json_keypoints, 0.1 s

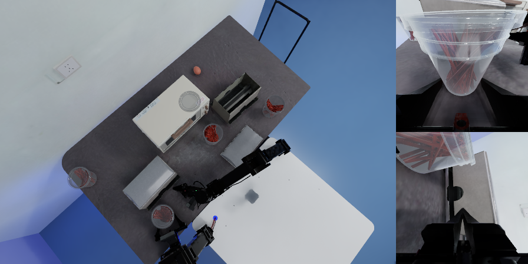R 266 261 86, 80 54 -28, 36 -5 93, 0. L 189 402 18, 86 -36 -35, -39 -92 0, 87. Camera 154 203 1314, 18 -19 -96, -72 -69 0
{"right": {"points": [170.2, 196.1, 118.8, 262.1, 261.4, 76.4, 269.3, 260.4, 95.0]}, "left": {"points": [85.3, 445.6, 60.0, 168.3, 352.5, 18.7, 209.7, 451.1, 18.2]}}

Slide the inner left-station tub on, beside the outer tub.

{"left": {"points": [93.1, 444.9, 59.1, 176.9, 352.2, 18.1, 217.9, 451.9, 18.1]}}
